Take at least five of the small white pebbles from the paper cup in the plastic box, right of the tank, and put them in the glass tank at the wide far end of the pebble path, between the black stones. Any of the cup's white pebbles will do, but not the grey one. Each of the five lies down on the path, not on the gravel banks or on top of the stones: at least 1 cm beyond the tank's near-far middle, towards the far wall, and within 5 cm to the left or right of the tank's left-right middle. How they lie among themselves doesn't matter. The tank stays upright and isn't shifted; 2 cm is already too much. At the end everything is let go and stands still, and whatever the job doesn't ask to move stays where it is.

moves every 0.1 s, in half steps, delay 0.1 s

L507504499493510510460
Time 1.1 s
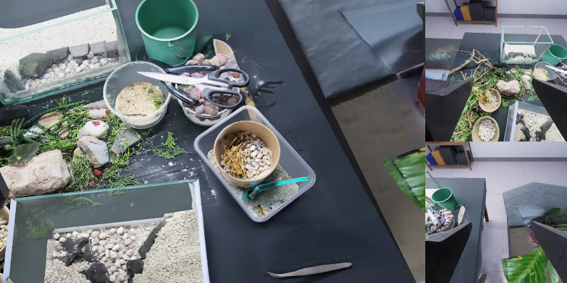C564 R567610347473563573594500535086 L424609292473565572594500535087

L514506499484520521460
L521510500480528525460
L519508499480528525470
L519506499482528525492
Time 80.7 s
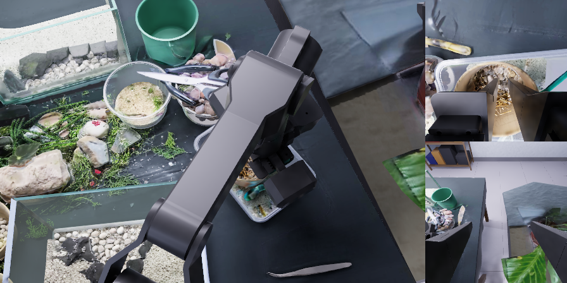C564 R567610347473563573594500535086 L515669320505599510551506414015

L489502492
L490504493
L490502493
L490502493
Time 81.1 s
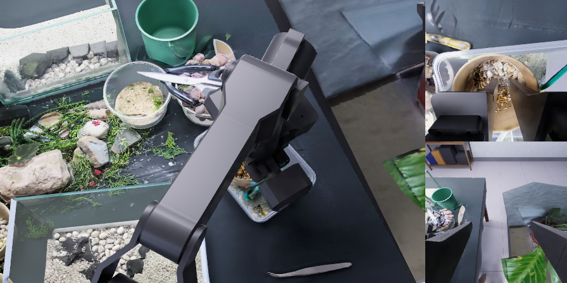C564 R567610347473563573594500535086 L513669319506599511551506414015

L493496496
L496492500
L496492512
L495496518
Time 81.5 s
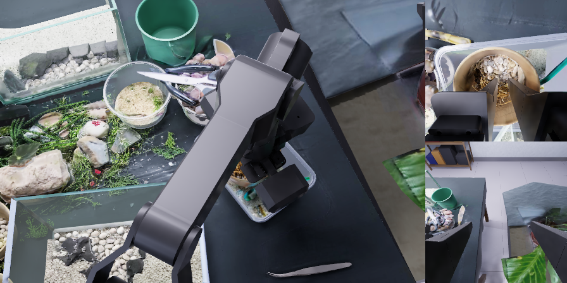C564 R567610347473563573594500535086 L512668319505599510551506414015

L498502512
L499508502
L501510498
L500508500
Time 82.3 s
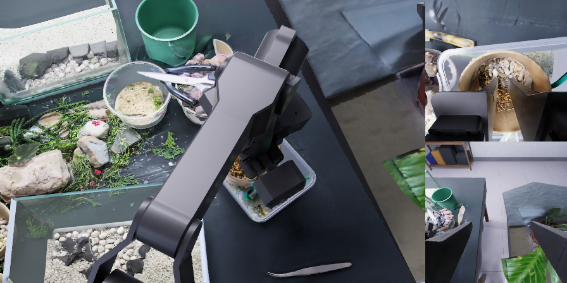C564 R567610347473563573594500535086 L511670320505599510551506414015

L500500500500500500495
L500500500500500500495
L498502499499500502495
hold
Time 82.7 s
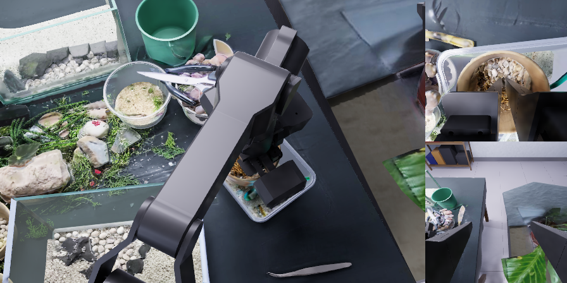C564 R567610347473563573594500535086 L512670320505599510551506414004

hold
hold
L500488500500500500509
L501476498
L500478500
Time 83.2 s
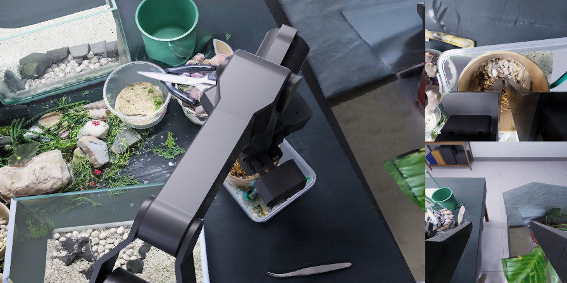C564 R567610347473563573594500535086 L511669320505599509551506414004

L496478498
L492474498
L488468496
L488468496503500499500
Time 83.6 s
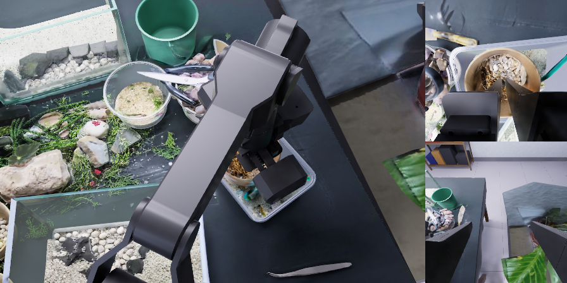C564 R567610347473563573594500535086 L510664320505599509551506414004

L491470495
L488472496
L489472494
L495482497
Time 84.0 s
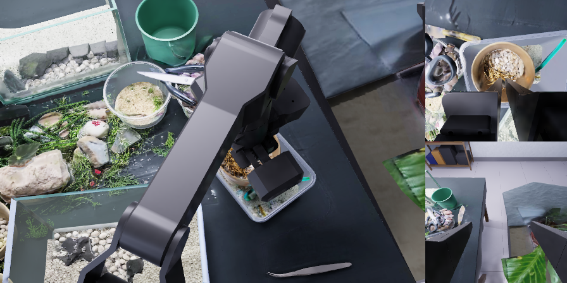C564 R567610347473563573594500535086 L508659319505599510551506414004

L497492501
hold
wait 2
L496490495502508501500
L490478490503516504500
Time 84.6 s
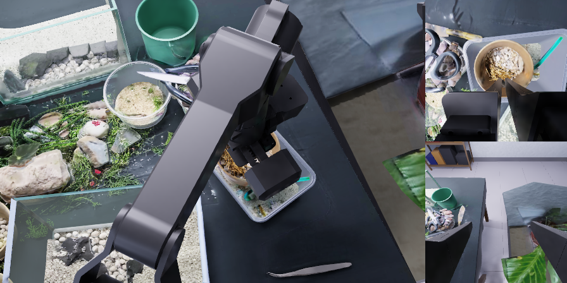C564 R567610347473563573594500535086 L508657319505599511550507414004

L486476488502518505500
L486476488502518505500
L490484493501512503500
L490484493501512503500
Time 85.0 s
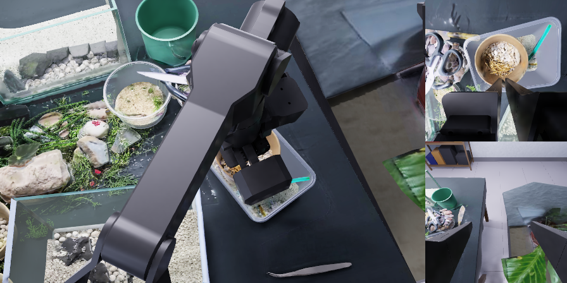C564 R567610347473563573594500535086 L505652317504599511539509409004

L487480491503516504500
L486476488502520505500
L483476489502518505500
L490484493501510503500
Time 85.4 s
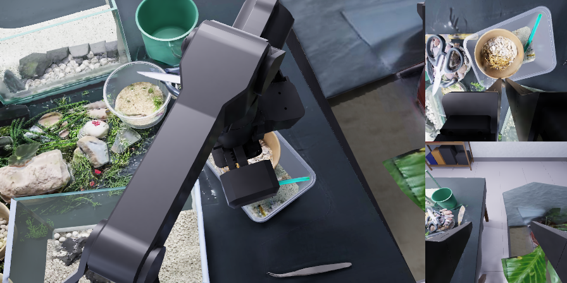C564 R567610347473563573594500535086 L503649315503599512529511405004

L491484491501512503500
L486484488500518504500
L484478487500522504500
L483480489500518504500
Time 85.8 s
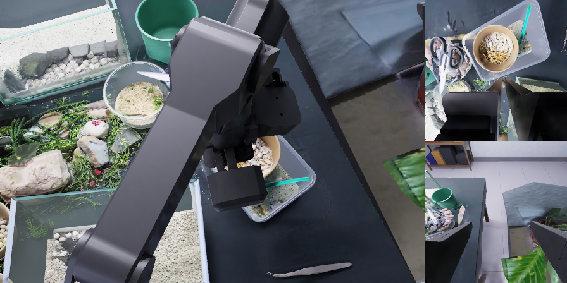C564 R567610347473563573594500535086 L500645313502599512518512402004

L483482489500518504500
L483482486502522505500
L482482483501524507500
L486488488500518504500
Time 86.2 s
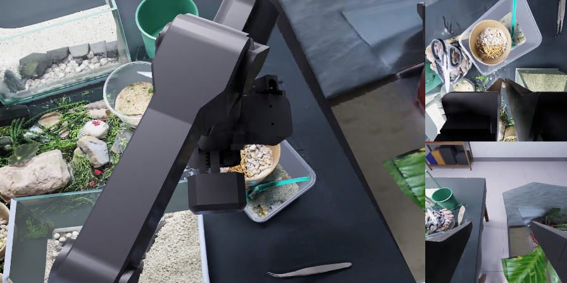C564 R567610347473563573594500535086 L497641310501599512504512401004

L488488489500518504500
L483488484500522504500
L480486482500526504500
L480486482498526504500
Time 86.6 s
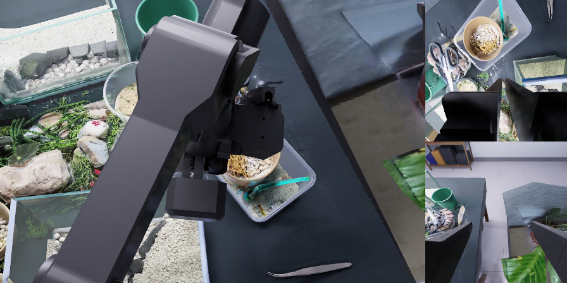C564 R567610347473563573594500535086 L494638308500599512489512401004

L480488482497528505500
L480492482497526505500
L480494482500526504500
L480494482500528504500
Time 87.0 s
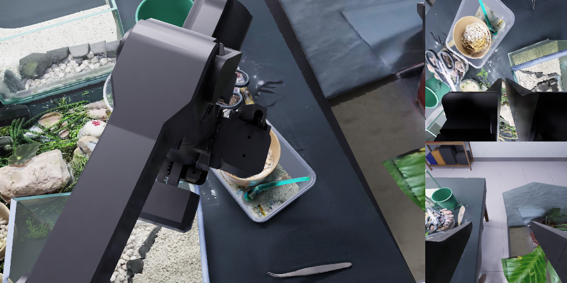C564 R567610347473563573594500535086 L490636304499599511470510405004

L482494483498524504500
L483496482498526504500
L481500481498528504500
L482500483498526504500
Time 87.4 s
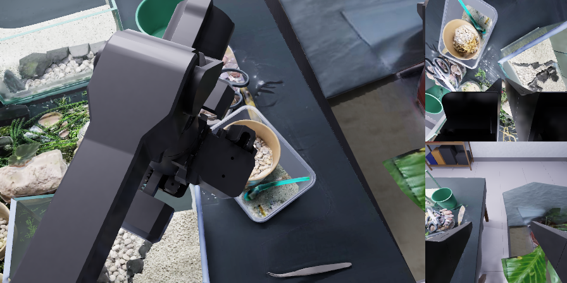C564 R567610347473563573594500535086 L486635301499599510453508412004

L483502482496526503500
L480502482498526504500
L482504483498524504500
L482504483499524502500
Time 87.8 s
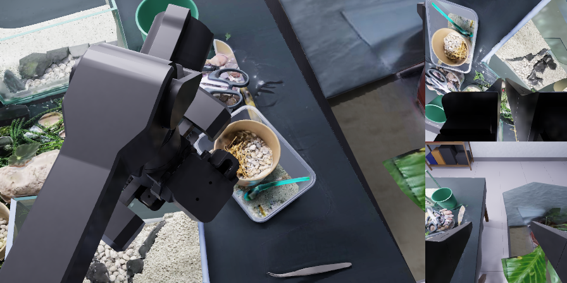C564 R567610347473563573594500535086 L482636297499600509437506422004

L480506482497528501500
L482508483496526503500
L482510483496526503500
L480512482496526503500
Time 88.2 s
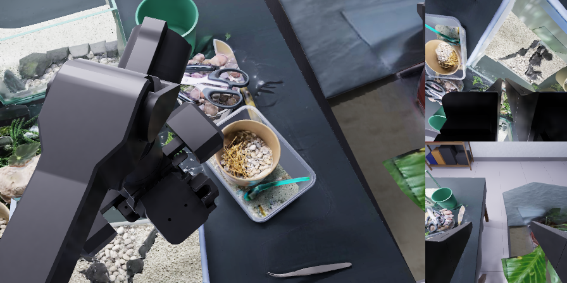C564 R567610347473563573594500535086 L478637294499600507424504435004

L481512485499526502500
L483516486497524501500
L484518487497524501500
L482520488496526503500
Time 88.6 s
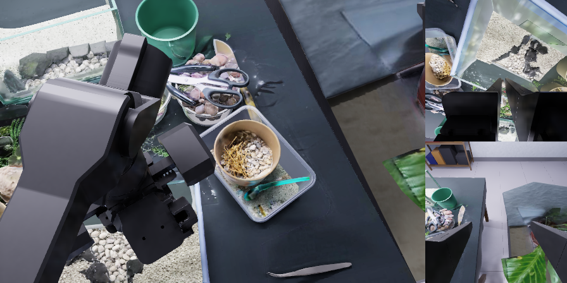C564 R567610347473563573594500535086 L474640291500600505414502449004

L489512492499516502500
L489514494499514502500
L486518492497518501500
L481522492497522501500
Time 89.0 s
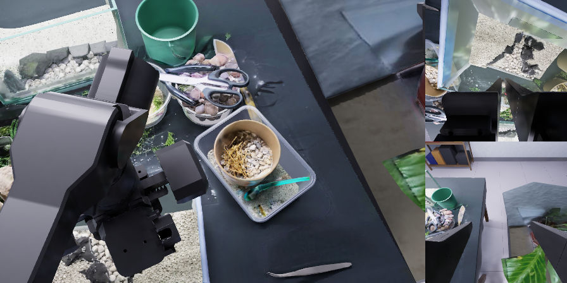C564 R567610347473563573594500535086 L472643289499600504408501460004

L487518495497518501500
L490520497497516501500
L488524496497516501500
L487528495497518501500
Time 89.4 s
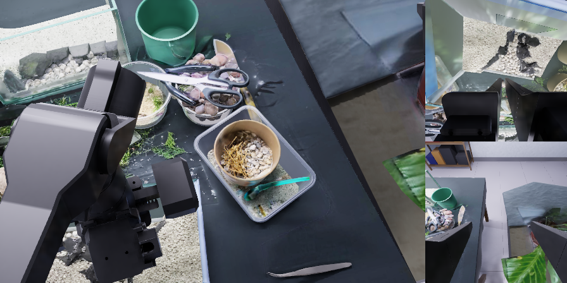C564 R567610347473563573594500535086 L469647288499600502404500473004

L487526495497518501500
L488522496497514501500
L492524498499510502500
L495526502500508500500
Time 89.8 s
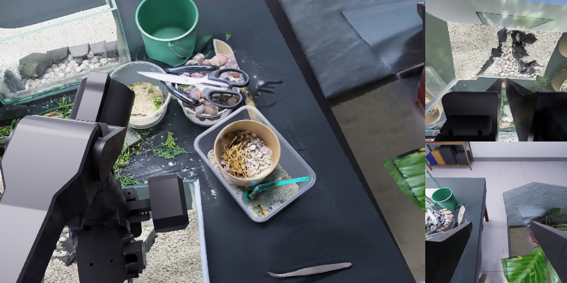C564 R567610347473563573594500535086 L466651288499600500401499483004

L495528502500508500500
L493528501500508500500
L496520498
L499520502
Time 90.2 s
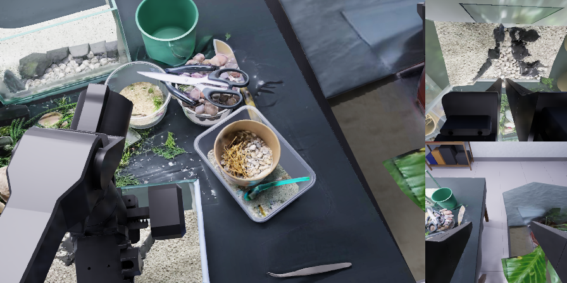C564 R567610347473563573594500535086 L465657288499600500401499489004

L500524504
L500528504
L498526504
L498524504
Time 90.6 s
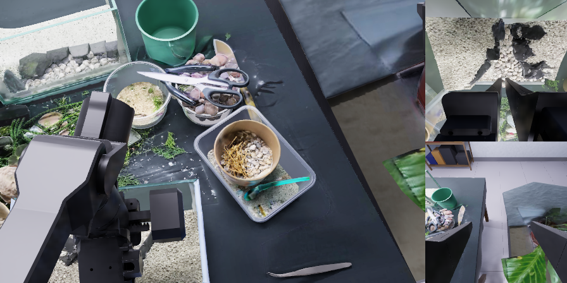C564 R567610347473563573594500535086 L465662288499600500401499489004

L501520503
L501518503
L499512502
L499512502
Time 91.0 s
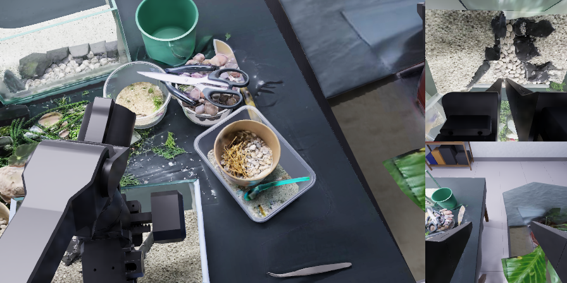C564 R567610347473563573594500535086 L465666289499600500401499489004

L500514500
L500514500
L500512500
L500510500
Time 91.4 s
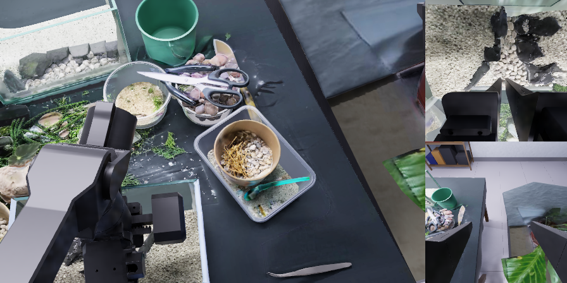C564 R567610347473563573594500535086 L465668289499600500401499489004

L500510500
L500510500
L502510501
L499510502
